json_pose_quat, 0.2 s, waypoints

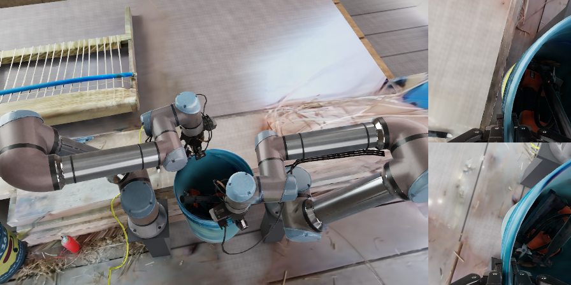R -96 -46 268, 8 -1 -100, 94 34 7, 12. L 173 57 268, -6 -5 -100, -94 -34 7, 12. Camera -491 78 1363, 55 -7 -83, -13 -99 0
{"right": {"position": [-0.096, -0.046, 0.268], "rotation": [0.034, 0.572, 0.819, 0.019], "gripper": 0.012}, "left": {"position": [0.173, 0.057, 0.268], "rotation": [0.037, 0.820, -0.571, -0.010], "gripper": 0.012}}

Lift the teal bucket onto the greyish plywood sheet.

{"right": {"position": [-0.090, -0.046, 0.292], "rotation": [0.032, 0.572, 0.819, 0.020], "gripper": 0.000}, "left": {"position": [0.179, 0.055, 0.294], "rotation": [0.039, 0.820, -0.571, -0.008], "gripper": 0.000}}
